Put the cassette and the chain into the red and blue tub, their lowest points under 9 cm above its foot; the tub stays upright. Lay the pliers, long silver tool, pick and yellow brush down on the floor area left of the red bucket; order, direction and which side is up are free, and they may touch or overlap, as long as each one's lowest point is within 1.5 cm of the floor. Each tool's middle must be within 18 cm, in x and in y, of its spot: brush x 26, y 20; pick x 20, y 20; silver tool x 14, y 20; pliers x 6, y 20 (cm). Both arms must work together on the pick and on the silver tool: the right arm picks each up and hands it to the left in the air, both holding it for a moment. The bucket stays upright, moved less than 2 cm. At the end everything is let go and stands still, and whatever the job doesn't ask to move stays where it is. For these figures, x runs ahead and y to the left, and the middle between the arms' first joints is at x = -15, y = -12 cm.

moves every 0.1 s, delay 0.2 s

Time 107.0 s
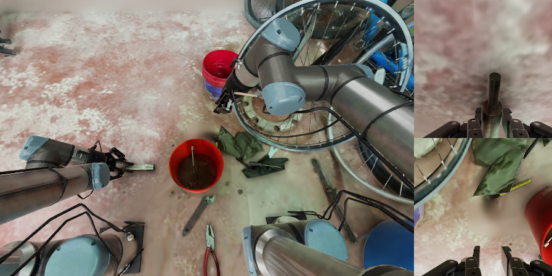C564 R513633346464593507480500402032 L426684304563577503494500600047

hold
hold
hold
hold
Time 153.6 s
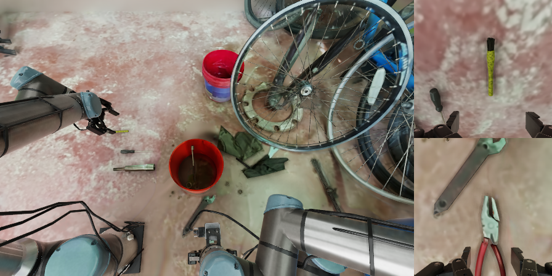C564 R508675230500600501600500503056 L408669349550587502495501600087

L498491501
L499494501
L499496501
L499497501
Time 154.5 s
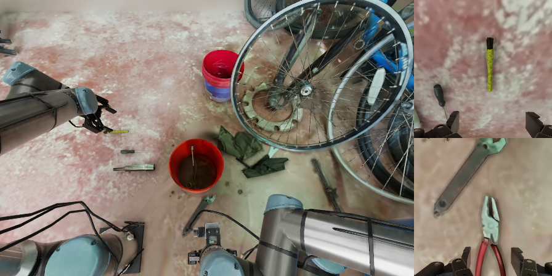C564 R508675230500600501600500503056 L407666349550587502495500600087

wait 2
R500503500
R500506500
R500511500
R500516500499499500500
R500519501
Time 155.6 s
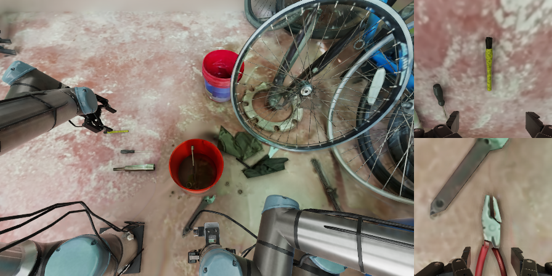C564 R507680230500600500600500504056 L407666350550587503495500600087

R501516500
R500513500
R500511500
R500507500
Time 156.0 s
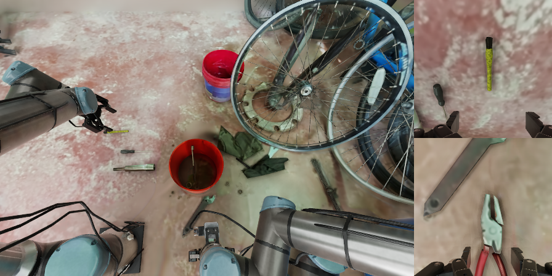C564 R508684230500600500600500504056 L407666350550587502495500600087

R500505500
R500503500
hold
R501501500500500499460
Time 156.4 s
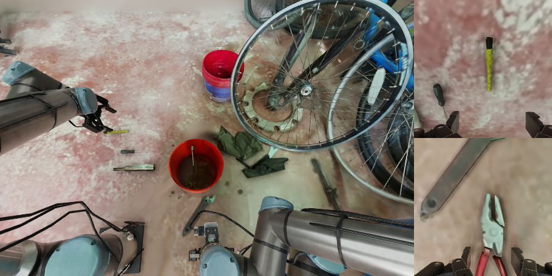C564 R507686230500600500600500504056 L407666349550587502495500600087

R501500500500500499460
R501500500500500500460
hold
R500499500501500500460
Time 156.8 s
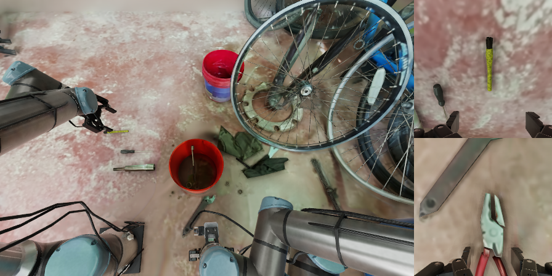C564 R508686230500600500600500504043 L407666349550587502495500600087

R500499500501500500466
R500496500500500500466
R499494500500500500466
R499489501
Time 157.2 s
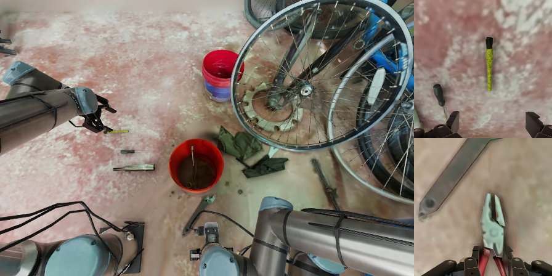C564 R508686230500600500600500504034 L407666349550587502495500600087

R499485502
R499481503
R499480505
R499479507
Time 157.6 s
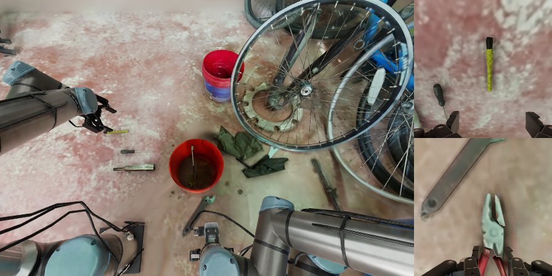C564 R508684230500600500600500504034 L407666349550587502495500600087

R499479509
R499481509
R499484508
R499489506
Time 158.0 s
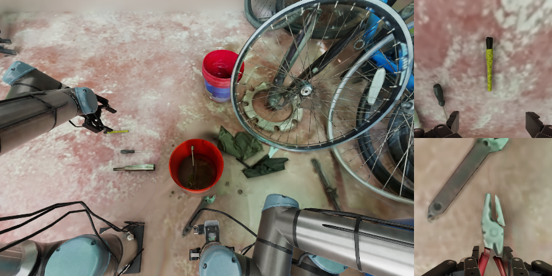C564 R508679232500600500600500504034 L407666349550587502495500600087

R499493504
R499496502
R499498501
hold
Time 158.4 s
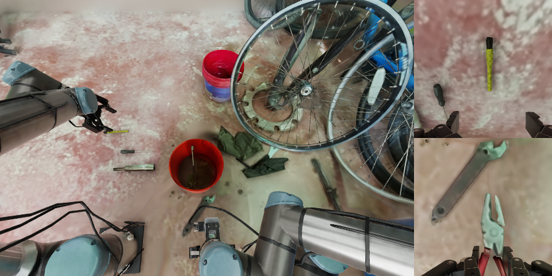C564 R508676233500600500600500504034 L407666349550587502495500600087

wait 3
R497500501500499500490
R490497505500496500490
R478492511500491500490
R464488518500485500490
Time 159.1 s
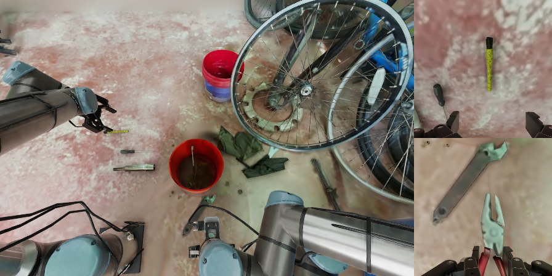C564 R507676233500600500600500504034 L407666349550587502495500600087

R449484526500479500490
R435483533500474500490
R423484540500469500490
R413487546500465500490
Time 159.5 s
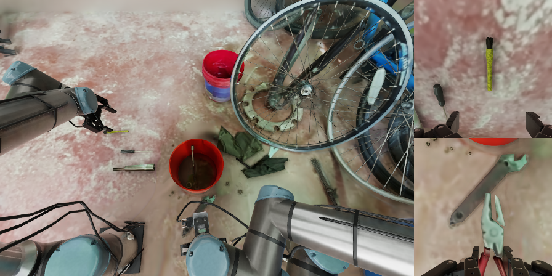C564 R498672238500600500598500518034 L407666349550587502495500600087

R406491551500462500490
R402497554500460500490
R400504557500459500490
R402510557500460500490
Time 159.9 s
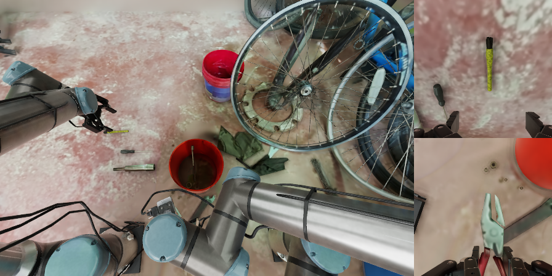C564 R476669249500600500589500545034 L407666349550587502495500600087

R406516556500461500490
R413521553500463500490
R422524548500466500490
R433525542500471500490
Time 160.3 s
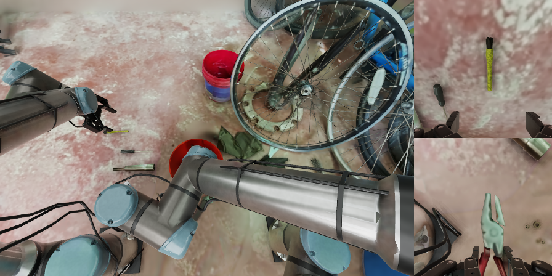C564 R453671262500600500569500572034 L407666349550587502495500600087

R446523535500476500490
R461518525500483499490
R476512516500489499490
R487508509500494499490
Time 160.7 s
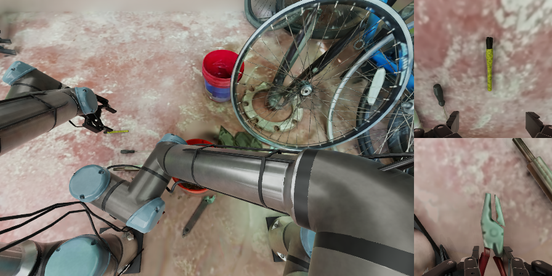C564 R437677272499600500550500586034 L407666349550587502495500600087

R494504505500497500490
R498503503
R499502502
hold
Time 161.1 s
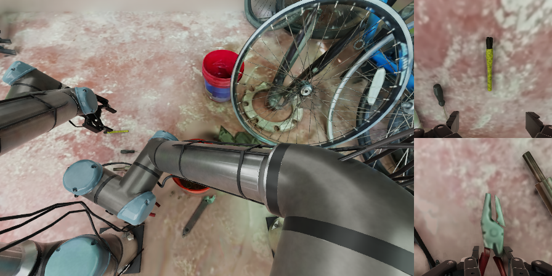C564 R434678274500600500546500589034 L407666349550587502495500600087

hold
hold
hold
hold
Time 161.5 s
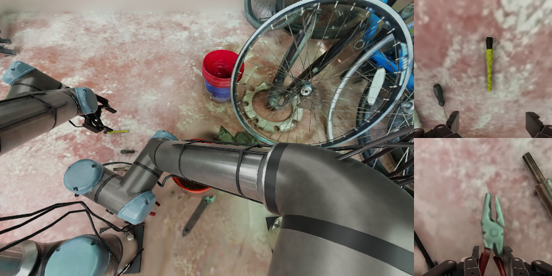C564 R434679275499600500546500589034 L407666349550587502495500600087

hold
R500503499
R500506499
R500511500
R500517500
R500518500
R500518500
R500515500
R500512500
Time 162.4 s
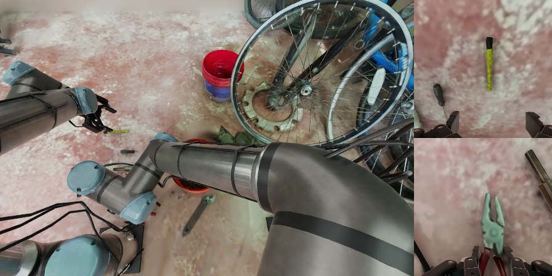C564 R434683275499600500546500589034 L407666349550587502495500600087

R500508500
R500505499
R501502499500500499520
R501501499500500499520
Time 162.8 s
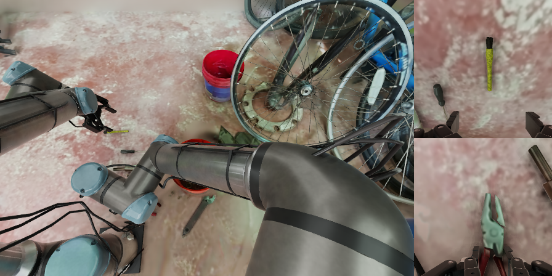C564 R434685275499600500546500589034 L407666349550587502495500600087

R501500499500500499520
R500500500500500500520
R500497500500500500516
R500494500
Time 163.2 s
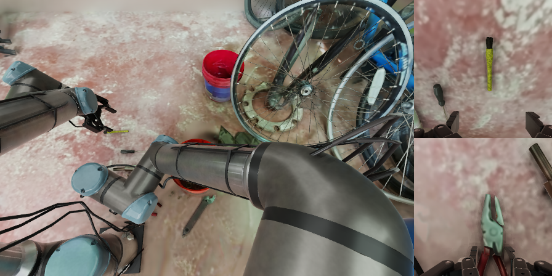C564 R434685275500600500546500589053 L407666349550587502495500600087

R500488500
R500482500
R500478500501500500534
R500476500501500500534
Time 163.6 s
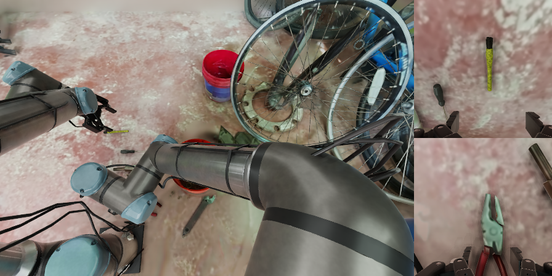C564 R434684275500600500546500589054 L407666349550587502495500600087

R500475500501500500534
R499474500500500500534
R499474500500500501520
R499473500500500501505
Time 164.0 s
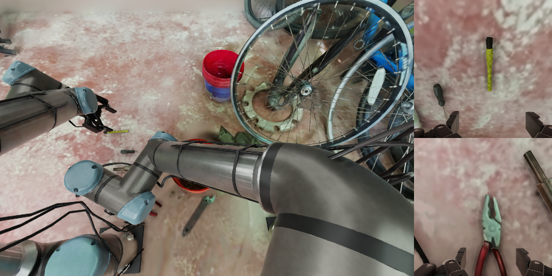C564 R434679275500600500546500589083 L407666349550587502495500600087

R500476500
R500479500
R500485500
R500490500
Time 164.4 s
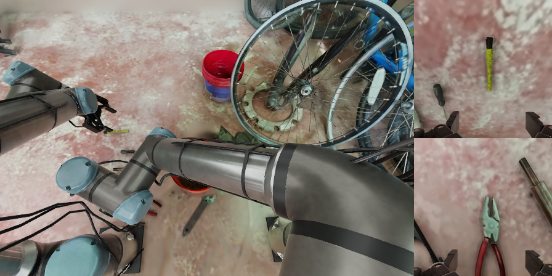C564 R434673275500600500546500589088 L407666349550587502495500600087

R500494500
R499496501
R499498501
hold
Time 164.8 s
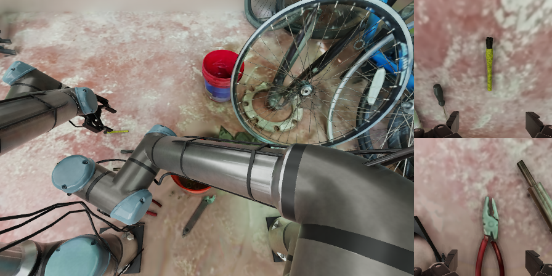C564 R434671274500600500546500589088 L407666349550587502495500600087

hold
hold
hold
hold
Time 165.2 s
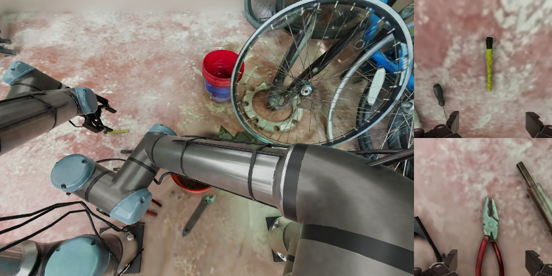C564 R434670275500600500546500589088 L407666349550587502495500600087

hold
hold
hold
hold
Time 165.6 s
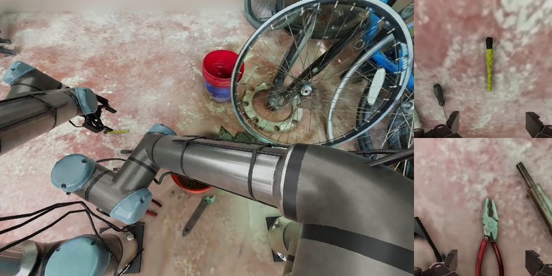C564 R434670275499600500546500589088 L407666349550587502495500600087

hold
hold
hold
hold
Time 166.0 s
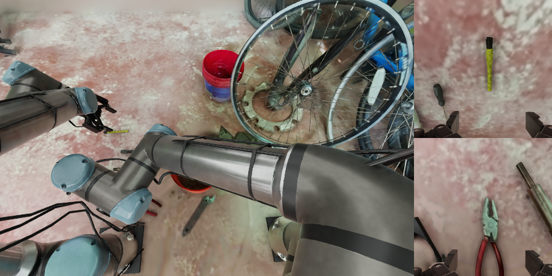C564 R434670275499600500546500589088 L407666349550587502495500600087

hold
hold
hold
hold
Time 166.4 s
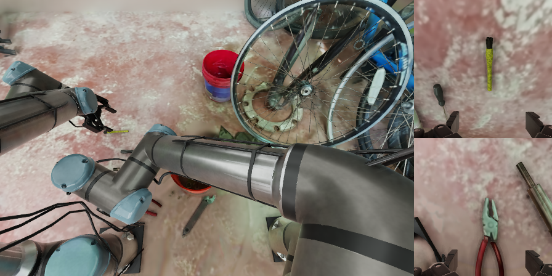C564 R434670275500600500546500589088 L407666349550587502495500600087

done
